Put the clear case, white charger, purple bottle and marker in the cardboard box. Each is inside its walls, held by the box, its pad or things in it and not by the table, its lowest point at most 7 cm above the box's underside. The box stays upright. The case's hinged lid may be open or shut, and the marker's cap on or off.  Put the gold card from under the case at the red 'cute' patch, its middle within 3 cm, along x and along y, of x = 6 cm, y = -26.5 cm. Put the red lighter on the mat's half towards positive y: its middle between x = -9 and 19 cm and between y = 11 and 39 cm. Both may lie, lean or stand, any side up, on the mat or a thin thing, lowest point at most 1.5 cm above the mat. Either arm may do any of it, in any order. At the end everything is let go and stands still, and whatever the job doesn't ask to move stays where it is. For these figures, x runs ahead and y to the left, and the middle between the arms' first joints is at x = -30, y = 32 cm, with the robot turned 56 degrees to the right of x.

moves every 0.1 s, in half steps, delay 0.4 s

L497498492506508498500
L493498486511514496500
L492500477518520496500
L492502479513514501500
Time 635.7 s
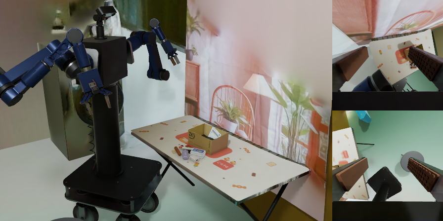C520 R431620570527596491413520454076 L521620813549586485528469409075

L483508478515516507500
L481518454523528511500
L487522430523530511500
L487544424524530519500
L494554419518528521500
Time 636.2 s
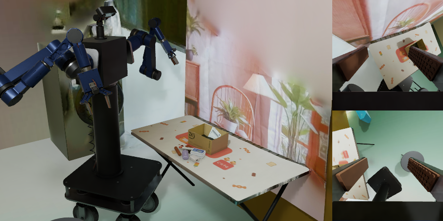C520 R431620570527596491413520454076 L520619807550585486513477403075

L495564410516526520500
L499568404513524517500
L499572398509522514500
L501574393509518512500
L504574394508514510492
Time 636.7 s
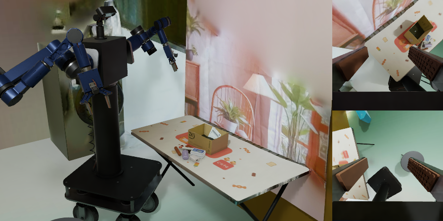C520 R431620570527596491413520454076 L518627785537592488488492401075

L505574394505512509492
L500576391507512506481
L503574392506508504487
L502578389505506502480
L503578392504504500488
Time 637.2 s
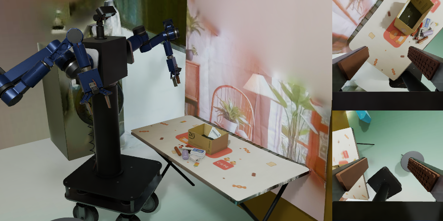C520 R431620570527596491413520454076 L520646756525596490472497404071

L502578395504504500485
L499582394505504502492
L500584396505504502494
L500588396504502500500
L499590400504502499500
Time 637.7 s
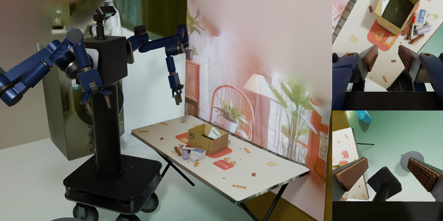C520 R431620570527596491413520454076 L521666727522597493466501406041

L499594404504502500500
L500588419
L500580432
L501556457500500500500
L501534478
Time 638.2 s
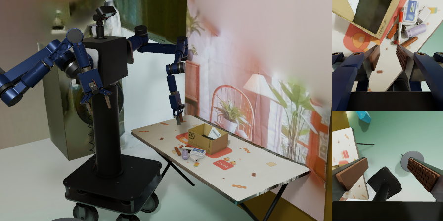C520 R431620570527596491413520454076 L522688699521598496463505407034

L501516491
L504504499
L505500502
L505500502
hold
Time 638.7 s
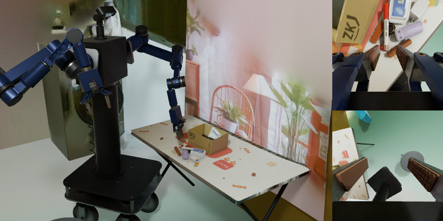C520 R431620570527596491413520454076 L521703686521598497462505407034

L513518500
L522536501
L529552502503502501500
L535566502
L526556501
L515540499
L508526497
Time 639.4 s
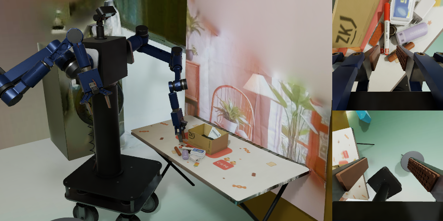C520 R431620570527596491413520454076 L525708686521598497462505408034

L504518499
L500510500500502500467
L500504500500502500467
L501500502500500500479
L500500500500500500487
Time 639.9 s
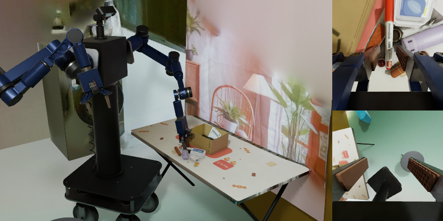C520 R431620570527596491413520454076 L531720685520598498462506408034

L500500500500500500487
L500500500500500500487
L500496500500492500490
L501492502500484500490
L499478496500490500490
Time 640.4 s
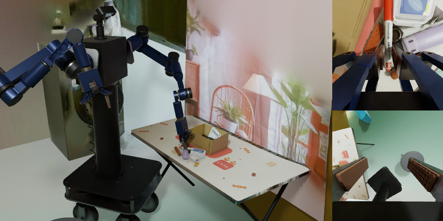C520 R431620570527596491413520454076 L531721685520598497461506408014

L495464493
L495424491503506497490
L496392489507510495490
L520380501510518492490
L540376517513526489490
L548414525513520489490
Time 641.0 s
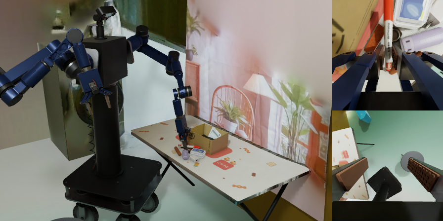C520 R431620570527596491413520454076 L529715685520598499467506406014

L542456527510514492490
L523482517505508496490
L507494502
hold
hold
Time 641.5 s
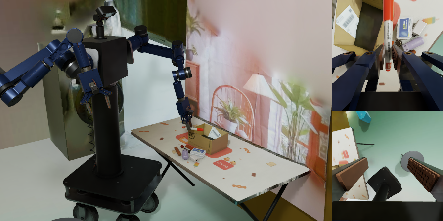C520 R431620570527596491413520454076 L536688688528596505452519414014

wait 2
L520496514504506499490
L538492529509512495490
L569508554512518493490
L592526570516522492490
L593560572512516493490
L581590564509510497490
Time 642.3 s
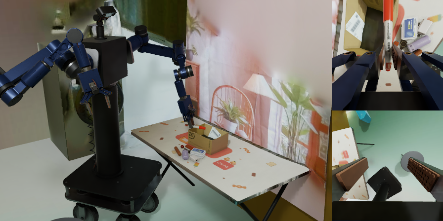C520 R431620570527596491413520454076 L540686692530595507448523418014

L557600549506504500490
L538604535
L520580520
L508554510
L504536505
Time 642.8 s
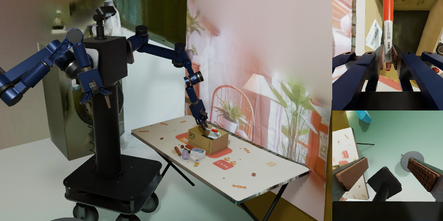C520 R431620570527596491413520454076 L563699708538592512438535429014

L500524504
L501512502
hold
hold
hold
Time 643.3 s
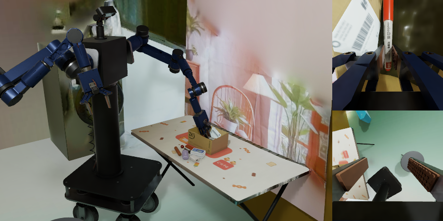C520 R431620570527596491413520454076 L568716711537592513438535430014

L500500500500500500516
L500500500500500500516
L500500500500500500514
hold
hold
hold
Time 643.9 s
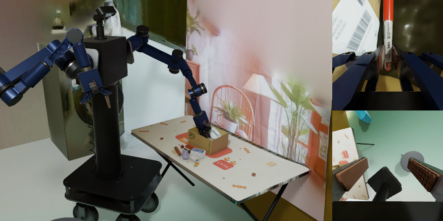C520 R431620570527596491413520454076 L568717712537592513438535430020

hold
L499484496
L496466495497498499500
L484432485487496499500
L478402474478494498500
L461398453462486495500
L440404430449482495500
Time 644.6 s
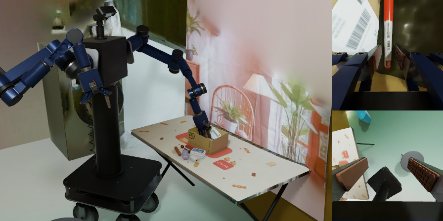C520 R431620570527596491413520454076 L567716711537592512438534429028

L426438421448482498526
L410466405444484499526
L407514409456490501537
L408554417467492504523
L432582442482496502514
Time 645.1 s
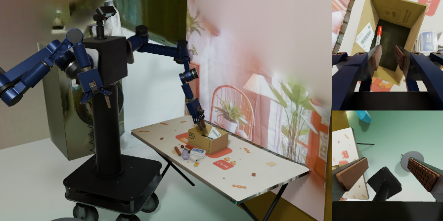C520 R431620570527596491413520454076 L555692698540591487449510414032

L459596470
L474574486
L483548495
L493522498
hold
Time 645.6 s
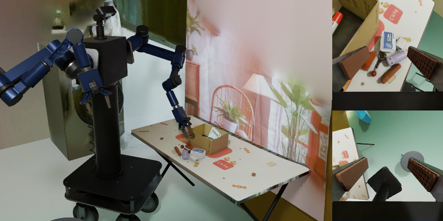C520 R431620570527596491413520454076 L536702677542582462457481412073

hold
hold
hold
L514508491
L527516480501502504500
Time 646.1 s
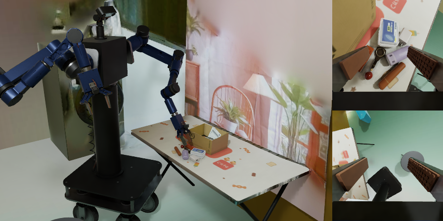C520 R431620570527596491413520454076 L534710676542583463457482412073

L535524472505504509500
L539530466507504514500
L530528476504502511500
L518526485501500508500
L509520495
L505516496
L501510497500502500460
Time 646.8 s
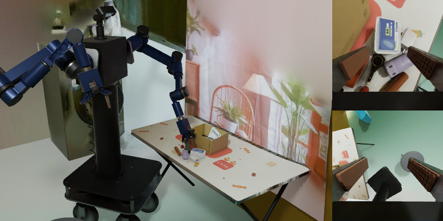C520 R431620570527596491413520454076 L541717671534587465456482412073

L500502500500502500460
L501500502500500500460
L500500500500500500460
L500500500500500500460
L500500500502500499460
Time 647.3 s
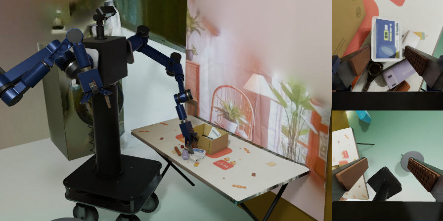C520 R431620570527596491413520454076 L542720668532588464455481413060

L501496504
L505492507
L502482506
L498472501
L492444496499496503490
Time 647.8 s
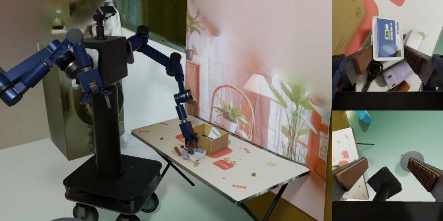C520 R431620570527596491413520454076 L542720668532588464455481413057

L492420495499492503490
L497396499498480505490
L502382506496470508490
L523392517497458510490
L538400529496446512490
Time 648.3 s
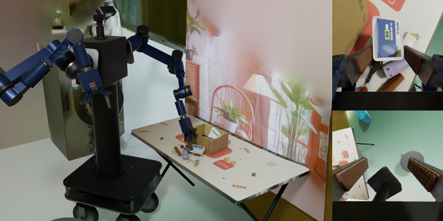C520 R431620570527596491413520454076 L541712670531589465458480412057

L535438525497456510490
L531464521498468505490
L517486511497484503490
L504496500
hold
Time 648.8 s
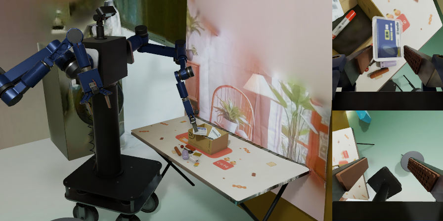C520 R431620570527596491413520454076 L545685674534591475495476403057

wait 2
L515496512501484502490
L530492523499470503490
L557510539495452504490
L580532554494434507490
L570572545495444504490
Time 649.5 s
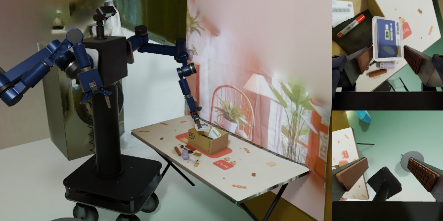C520 R431620570527596491413520454076 L548683677534592479508475404057

L553606529496462501490
L526610512498482501490
L510598503
L501570497
L499550498
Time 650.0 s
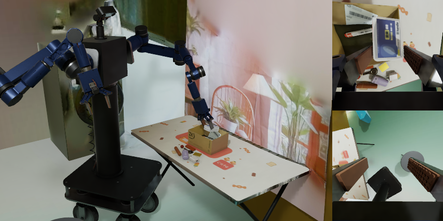C520 R431620570527596491413520454076 L565692687538592492551471419057

L499532498
L497522499
L499510498
hold
hold
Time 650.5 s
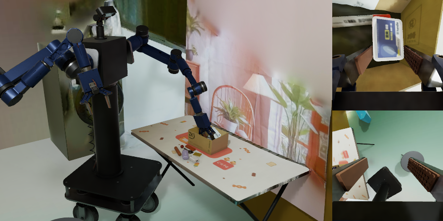C520 R431620570527596491413520454076 L568712688538592493555471422057

hold
L500500500500500500514
L500500500500500500514
L500500500500498500512
L500500500500500500505
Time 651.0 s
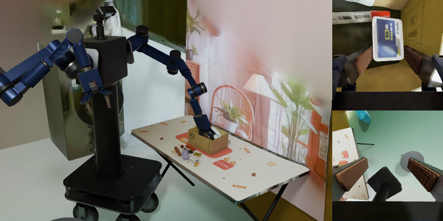C520 R431620570527596491413520454076 L568713687538592493555471422057

hold
hold
hold
L499484503500498500500
L498466507
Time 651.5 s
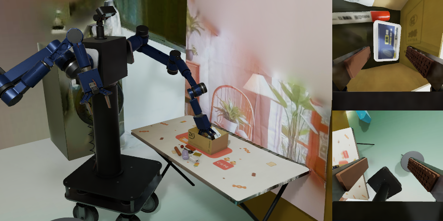C520 R431620570527596491413520454076 L568714687539592493555471422069

L493430509491486503500
L490396508481472505500
L476402481467450510500
L458424449457430516500
L444458423454424521500
L436490406453424524500
L427522401454424526492
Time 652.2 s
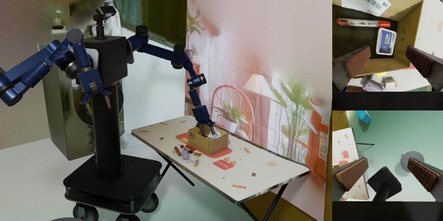C520 R431620570527596491413520454076 L564698688536593490569466436069

L427542401455424529492
L435558422462432529493
L444568442468440529500
L464556473481464518500
L478542493492486507500
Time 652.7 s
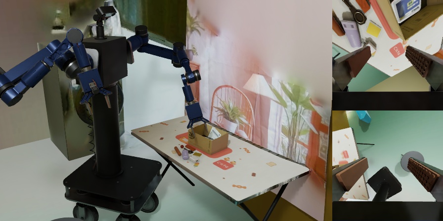C520 R431620570527596491413520454076 L549693665530592473595474517065

L491520499
L498506501
hold
hold
hold
